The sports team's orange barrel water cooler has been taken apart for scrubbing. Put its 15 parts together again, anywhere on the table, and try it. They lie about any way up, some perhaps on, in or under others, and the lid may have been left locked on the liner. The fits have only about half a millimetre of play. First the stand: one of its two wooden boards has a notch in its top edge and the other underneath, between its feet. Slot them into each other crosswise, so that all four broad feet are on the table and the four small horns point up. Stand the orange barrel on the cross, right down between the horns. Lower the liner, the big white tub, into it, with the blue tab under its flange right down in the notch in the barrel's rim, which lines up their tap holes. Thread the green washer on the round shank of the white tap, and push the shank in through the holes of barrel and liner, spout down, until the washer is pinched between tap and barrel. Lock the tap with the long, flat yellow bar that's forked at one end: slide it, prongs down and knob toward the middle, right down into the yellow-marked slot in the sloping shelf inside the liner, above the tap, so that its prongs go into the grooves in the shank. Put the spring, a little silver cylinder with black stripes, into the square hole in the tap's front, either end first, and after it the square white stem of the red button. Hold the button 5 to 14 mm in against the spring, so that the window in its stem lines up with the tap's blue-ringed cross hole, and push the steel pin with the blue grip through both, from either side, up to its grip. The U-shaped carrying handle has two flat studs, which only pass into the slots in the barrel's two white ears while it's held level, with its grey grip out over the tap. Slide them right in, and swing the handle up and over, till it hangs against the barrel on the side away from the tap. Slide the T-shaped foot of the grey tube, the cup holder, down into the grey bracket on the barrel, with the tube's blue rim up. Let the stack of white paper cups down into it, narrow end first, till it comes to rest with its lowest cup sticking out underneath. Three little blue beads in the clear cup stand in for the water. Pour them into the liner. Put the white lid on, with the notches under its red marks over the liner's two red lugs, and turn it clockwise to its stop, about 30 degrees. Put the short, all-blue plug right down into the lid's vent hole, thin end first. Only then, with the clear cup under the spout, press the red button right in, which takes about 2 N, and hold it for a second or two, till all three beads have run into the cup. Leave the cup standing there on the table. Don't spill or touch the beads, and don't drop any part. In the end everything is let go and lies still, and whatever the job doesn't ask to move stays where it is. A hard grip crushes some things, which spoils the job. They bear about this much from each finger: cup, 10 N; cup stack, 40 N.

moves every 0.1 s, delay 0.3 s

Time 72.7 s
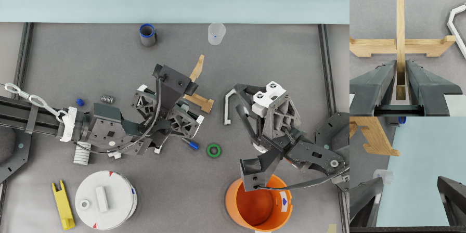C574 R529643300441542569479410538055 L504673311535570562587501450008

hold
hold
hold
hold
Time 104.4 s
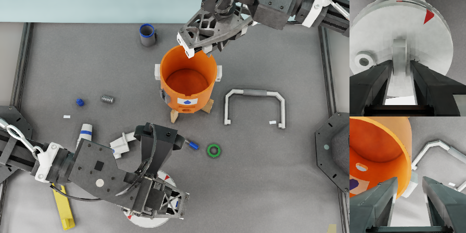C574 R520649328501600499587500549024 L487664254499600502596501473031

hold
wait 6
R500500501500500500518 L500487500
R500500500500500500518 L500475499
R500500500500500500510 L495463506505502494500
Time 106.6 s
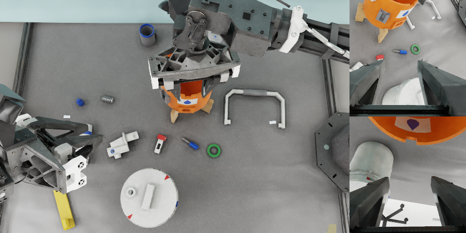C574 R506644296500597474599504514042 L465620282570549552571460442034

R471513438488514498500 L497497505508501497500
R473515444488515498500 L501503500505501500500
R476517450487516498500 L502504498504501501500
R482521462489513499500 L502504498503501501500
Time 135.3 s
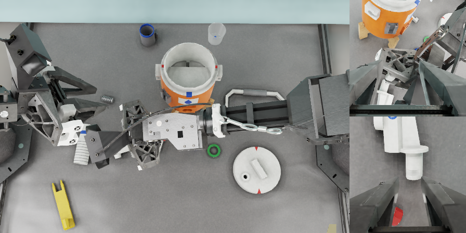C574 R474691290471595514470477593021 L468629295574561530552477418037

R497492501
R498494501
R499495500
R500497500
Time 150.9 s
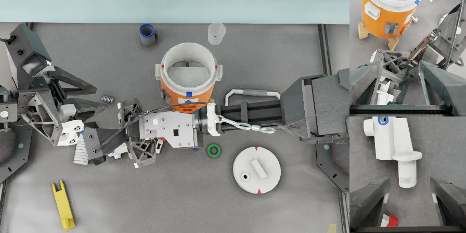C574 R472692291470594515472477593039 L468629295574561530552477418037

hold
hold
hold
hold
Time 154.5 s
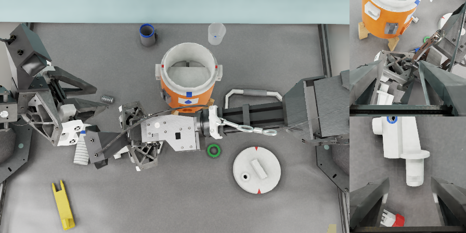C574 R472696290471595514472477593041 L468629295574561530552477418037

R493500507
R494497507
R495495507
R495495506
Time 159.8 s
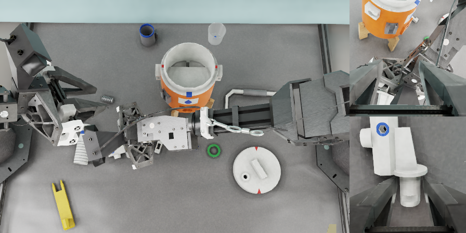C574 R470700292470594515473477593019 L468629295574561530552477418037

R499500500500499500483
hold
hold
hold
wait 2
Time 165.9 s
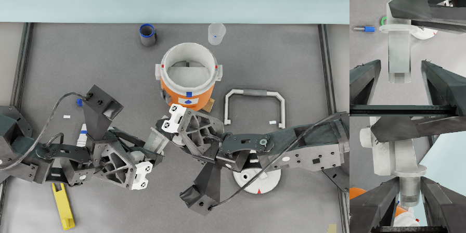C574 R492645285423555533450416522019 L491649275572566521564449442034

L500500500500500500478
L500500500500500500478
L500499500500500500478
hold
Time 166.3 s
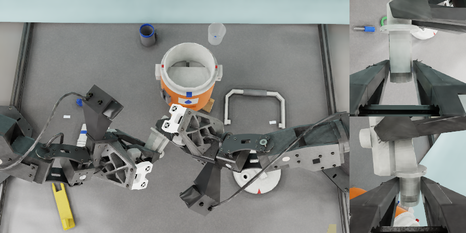C574 R492645285423555533450416522019 L491649275572566521564449442023

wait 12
R500500500500500500514
R500500500500500500508
R500500500500500500505
hold
hold
hold
hold
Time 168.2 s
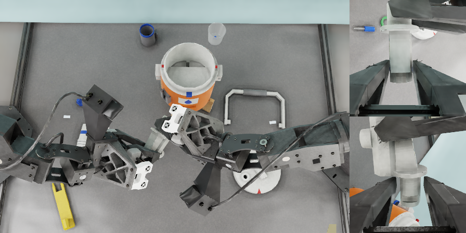C574 R492645285423555533450416522026 L491649275572566521564449442023

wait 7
R509494496500500500536
R518487492500500500536
R533490490497502498523
R544496489494505495505
R551515494489511490500
R554529498485516486500
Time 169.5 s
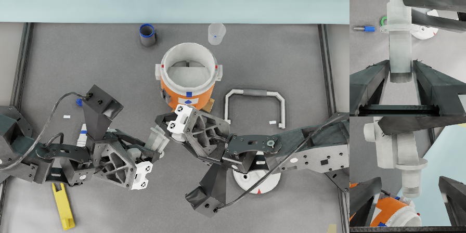C574 R498642283424556533449417524062 L491649275572566521564449442023

R553542501482520483500
R550547501480522482500
R542552501477524480500 L493491502507503500490
R535555502476527478500 L486481503513504500490
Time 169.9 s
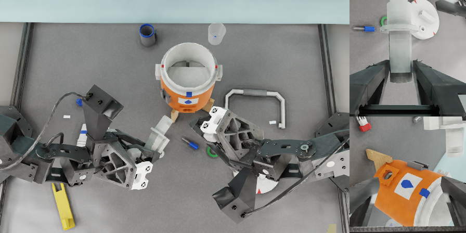C574 R516650282440572535444431546062 L491649275572566521564449442023

R521558505475529477500 L479473504518506500490
R509559504475528477500 L477471503519506500490
R494550502477525480500 L476473504519506500490
R484544502479523482500 L476473505520506500490
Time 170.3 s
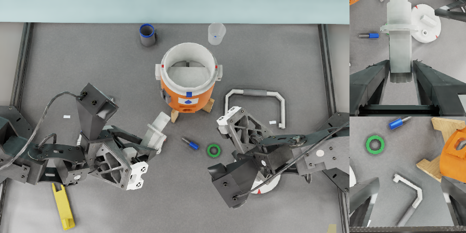C574 R529669282471592526450462578062 L488643276573563527561457434023

R483538501485516488500 L476474505520506501490
R486533500490511492500 L477474505520505501490
R491519499494505497500 L479476505518505500490
R494508500497502499500 L480479504517505500490
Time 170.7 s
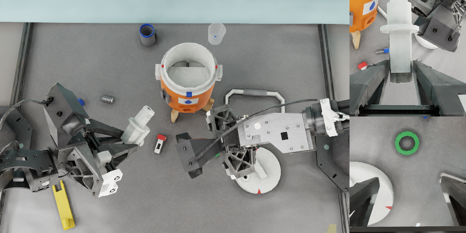C574 R526686284498600506470493595062 L480633278576555535555474421023

R495500500 L487488503511503500490
R496499500 L493497501505501501490
R497499500 L497503500
R497499500 L498504500
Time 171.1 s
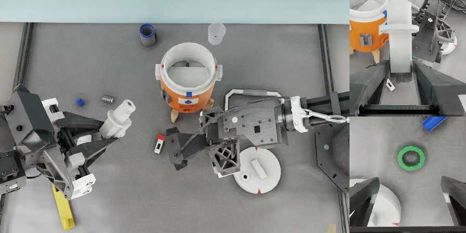C574 R525691283502600502475499597062 L474624279578547540550490414023

R498499501 L499504500
L499504500
L499503500
L499502499
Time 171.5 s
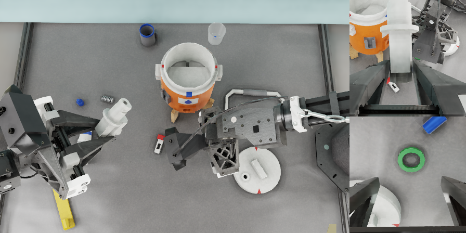C574 R524691283502600501474499597062 L473624279578547541550491414023

hold
hold
hold
hold
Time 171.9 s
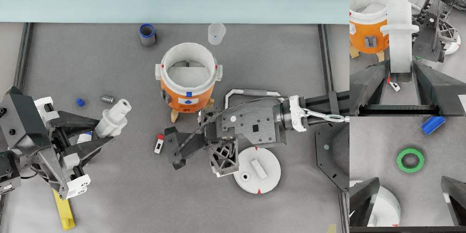C574 R524691283502600501475499597062 L473625279578547541550492414023

R499512500500499501490
R499524501500499501490
R502529500500500500494
R504528500
R506521500
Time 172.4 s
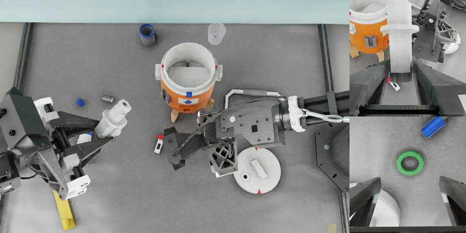C574 R523694283500600501474499596053 L473625279578547541550492414023

R506515501
R506509501
R506506501
R506504500
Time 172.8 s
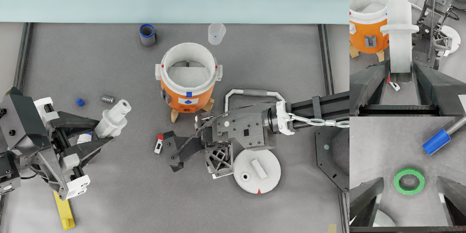C574 R523701283499600501474499596053 L473625279578547541550492414023

R506503500
R506503500
R506503500
R505503499
R503501500
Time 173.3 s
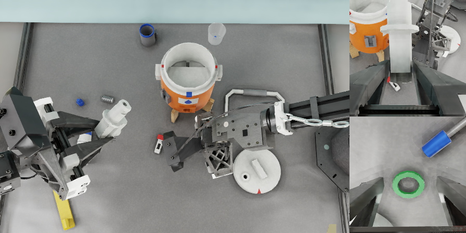C574 R523702283500600501474499596053 L473625279578547541550492414023

R501501500
hold
hold
hold
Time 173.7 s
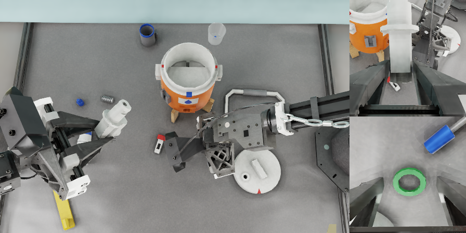C574 R524702283501600501474499596053 L473625279578547541550492414023

hold
R500500500500500500460
R500500499500499500460
R500500500500500500462
R500500500500500500468
R500500500500499500468
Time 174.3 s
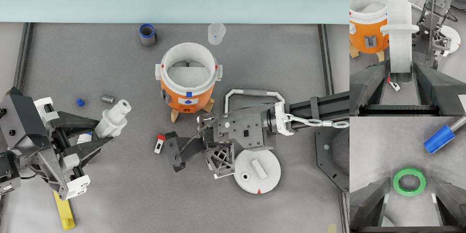C574 R524702283501600501474499597033 L473625279578547541550492414023

R500500500500499500468
hold
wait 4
R499485499499500500490 L503508489503494501490
R498471498498500501490 L507515477506488503490
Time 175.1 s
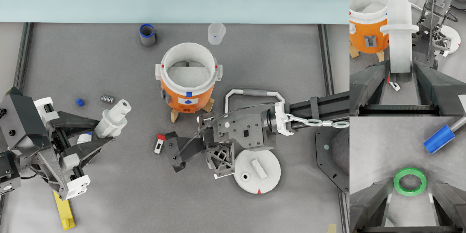C574 R524702283501600501474499596033 L473625279578547541550492414023

R492458495494500506490 L510522460507486503490
R485451493491500510490 L513524451507486502490
R482450493489501511490 L515529450507487502490
R481450493488501512490 L516532452506488502490
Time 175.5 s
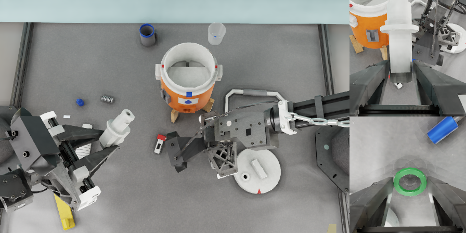C574 R525697282502600499472502596033 L475631272571548552560498420023

R480450492486502513490 L519537460505488502490
R479449491485501514490 L520543465505488502490
R478450490483501515490 L522548477504488502490
R476449488482501517490 L523550487503489501490
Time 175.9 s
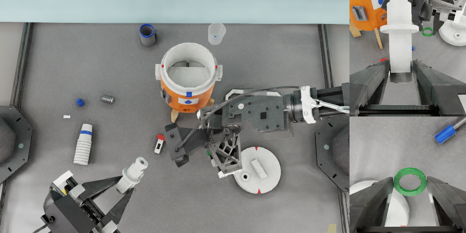C574 R520680278489598482470514594033 L482647254558544568573509432023

R476455487481502517490 L523547501503490501490
R476458487481501517490 L523544513503490500490
R476465488481501517490 L519534519502491500490
R476469488481501517490 L516526519501493499490
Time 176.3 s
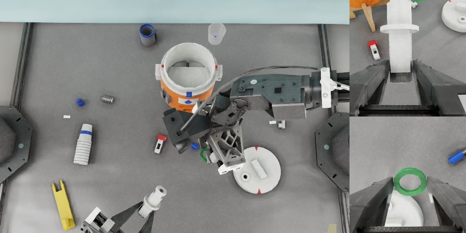C574 R514667273474589462466529590033 L490667249549541577579516441023

R476476488481502517490 L510511512499496498490
R477485488480502516490 L505500505499498498490
R480498487483502512490 L503492500498499498490
R480506485486502508490 L502492499
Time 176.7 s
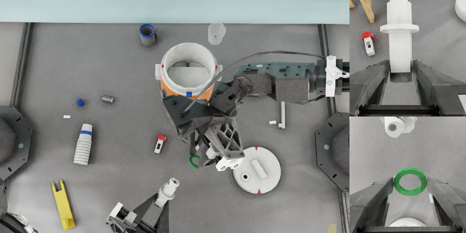C574 R508659269460574446459539582033 L494677255542540581583519447023

R487505490492502504490 L501492500
R494502493496501501490 L501492499
R497498496 L501492499
R498498497 L500492500
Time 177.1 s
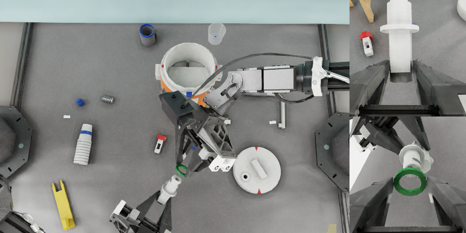C574 R502659265452559436455546576033 L495678255542540581583519448023

R498498497 L500494500
R498498498 L500495500
R498498498 L500496500
R499498499 L500497500
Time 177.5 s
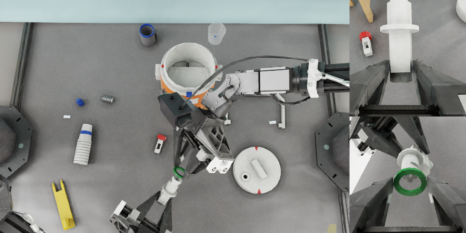C574 R501660265452559435455547576033 L495677255542540581583517448023

R499498499
R499498500
hold
hold
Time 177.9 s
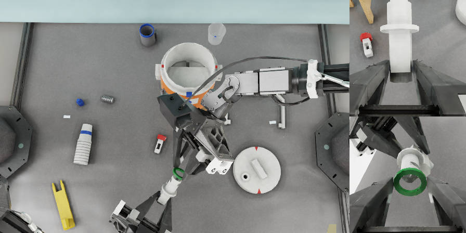C574 R501659264452559435455547576033 L495676255542541581584517448023

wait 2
R497500499499501501490
R496503498499502501490
R496504497
R499504498
R501503499
R501503500
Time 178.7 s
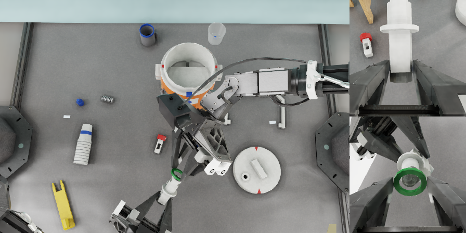C574 R500659263450557435456548576033 L495676255542541581584517448023

R502504500
R501503500
R502503500
R502503500
R502502500
R501502500
hold
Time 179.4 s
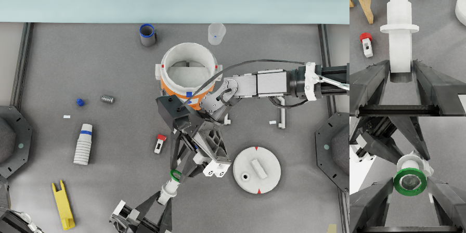C574 R500660263450557435456548576033 L495676255542541581584517448023

hold
hold
hold
R500500500
R501501500499500500490
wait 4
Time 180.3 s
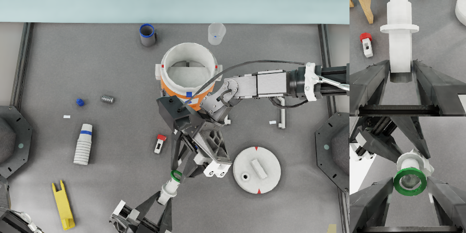C574 R500660263450557435456548576033 L495676255542541581584517448023

hold
R499500501
R499502500
R498502498
R497502497
R497503496
R498501496
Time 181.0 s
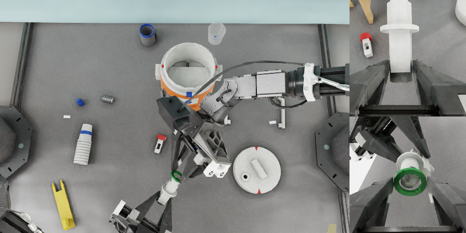C574 R500661263450557434456549575033 L495676255542541581584517448023

R499501496
R498500497
R499500497
R499501497 L501499502
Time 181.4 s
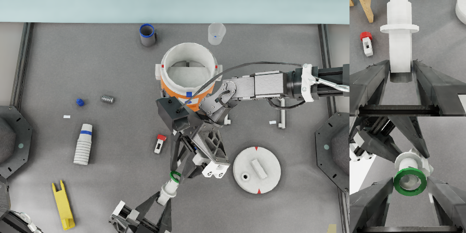C574 R500661262450557435456549576033 L495676254543541581583517447023

R499500498 L501499502
R499501498 L501500503
R500500498 L501499502
R499500499 L501499503
L501499502
L501499502
L501499502
L501499502
R498500497500501499490 L501500502
R498500495 L501499502
R498500495 L501499502
R498500496 L501499502
R498500497 L502499503
R499500497 L502499503
R499500497 L502499502
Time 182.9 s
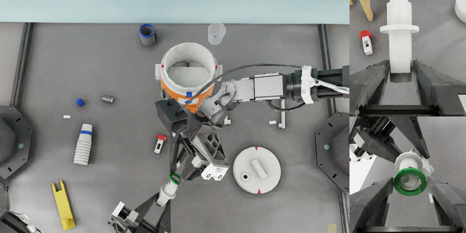C574 R499662262450557435457549576033 L494676254543541581583517447023

R499500498 L502499503
R499500497 L502498502
R499500497 L502498503
R499500498 L502499503
R499500497 L502499502
R499500497 L502498502
R499500498 L502499502
R499500498 L502499502
R497503494 L501499502
R495506491 L502499502
R495503495 L497501497
R496501494 L494504491
R496500493 L493504491
R496500492 L495503492
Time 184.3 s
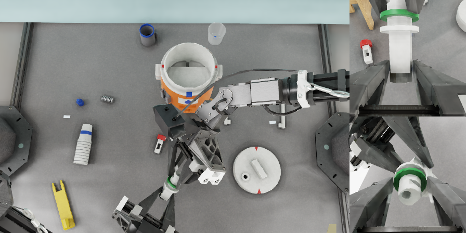C574 R498664260450558436458549576033 L496675257542539582584516449023

R497499494 L497502495
R497500496 L498501498
R497501496
R497500496
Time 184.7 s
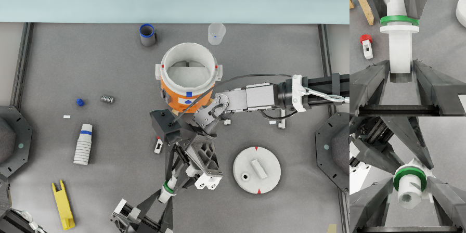C574 R496665258450557435458549576033 L495676255542541581584517448023

R498499498
R500498499 L501499502
L501499503
L501500503
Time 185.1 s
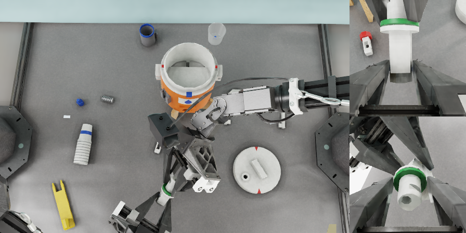C574 R496666256450557435458549576033 L495676254543541581583517447023

L502499502
L501499502
L501499502
R499498500 L501499502
L501499502
L501500502
L501500502
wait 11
R500500500500500500514
R500500500500500500514
R500498500500500500511
L496503492
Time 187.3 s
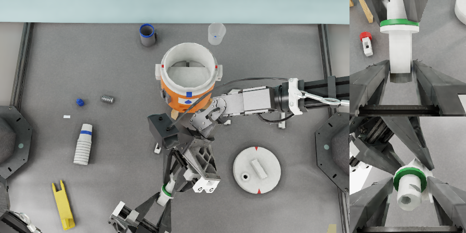C574 R496666256450557435457549576034 L495676255543540581583517447023

L494503487
L495502489
L496502492
L498500496
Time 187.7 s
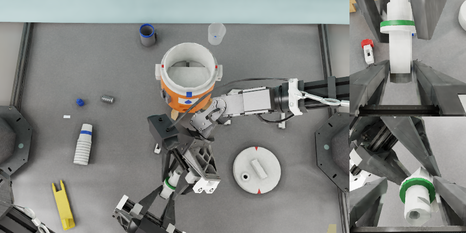C574 R496666256450557435457549576045 L496675257542540582584517449023

hold
hold
hold
R505493508
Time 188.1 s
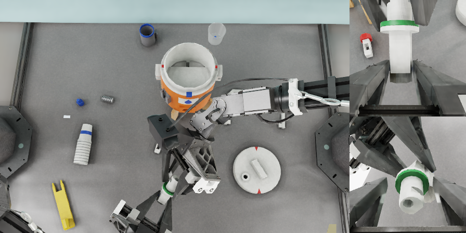C574 R496666256450558435457549576045 L495676255542541581584517448023

R511487515
R515478527501505497500
R519474535502510493500
R518470540504518486500
R516469542506525480500
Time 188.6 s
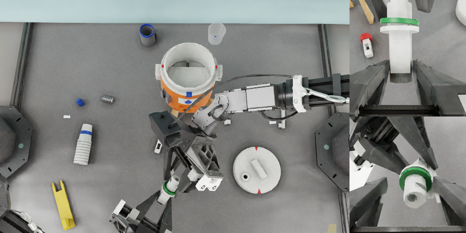C574 R498661260450558435458549576045 L495676255542541581584517448023

R514469546508527478500
R513469551509527478500
R514473557509528477500
R514476561509529477500
